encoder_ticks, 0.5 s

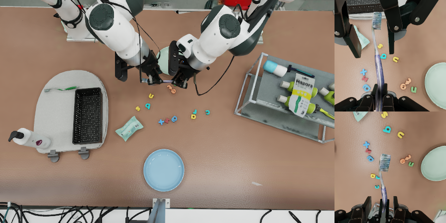R joints 24 19 20 -91 13 122 121, 492 -6 328, -5 36 -93, -100 -9 1, 40. L joints -35 12 -3 -107 -23 131 65, 486 55 280, -1 -40 -91, -100 1 1, 12. Camera 882 21 1035, -33 0 -95, 0 100 1
2317,2263,2273,1009,2199,3434,3426,40,1649,2186,2012,827,1787,3542,2788,12

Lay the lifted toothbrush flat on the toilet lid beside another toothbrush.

2326,2299,2277,1013,2200,3458,3406,40,1649,2186,2012,827,1787,3544,2786,0
